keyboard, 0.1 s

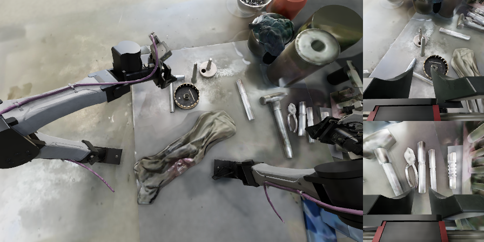R 552 584 83, 12 75 65, 98 2 -20, 40. L -61 487 306, 78 43 46, 52 -3 -85, 51. Camera 654, -4 98 21, 100 4 0

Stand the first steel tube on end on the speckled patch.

R> a2 f7 s3 x6 L> a1 f1 s1 x1
